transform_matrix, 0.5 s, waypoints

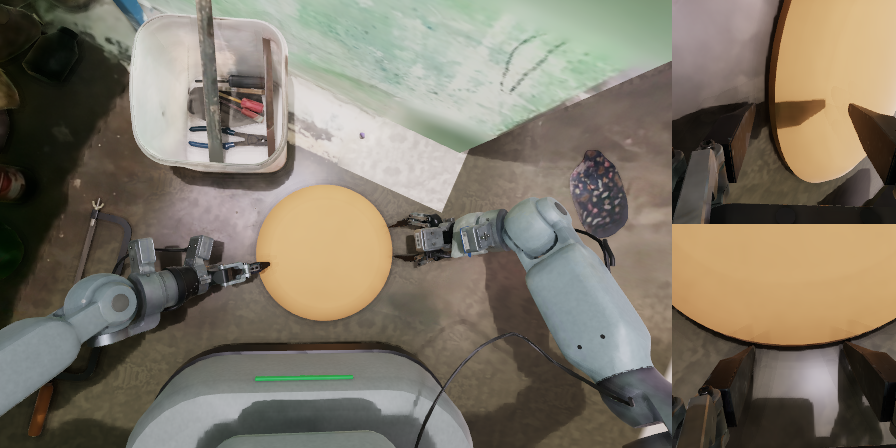R 253 -195 15, -12 63 -77, 98 18 -1, 63. L 204 101 37, 13 -70 -70, 12 -69 72, 64. Camera 296 1 879, -1 -8 -100, 1 -100 8
right matrix: -0.130 0.985 -0.118 0.253 0.758 0.175 0.628 -0.195 0.639 -0.007 -0.769 0.015; gripper: 0.063
left matrix: 0.984 0.124 0.126 0.204 0.177 -0.688 -0.704 0.101 0.000 0.715 -0.699 0.037; gripper: 0.064

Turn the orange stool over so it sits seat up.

right matrix: -0.130 0.985 -0.117 0.253 0.758 0.175 0.628 -0.194 0.639 -0.006 -0.769 0.015
left matrix: 0.984 0.122 0.127 0.207 0.176 -0.686 -0.706 0.093 0.001 0.718 -0.696 0.033
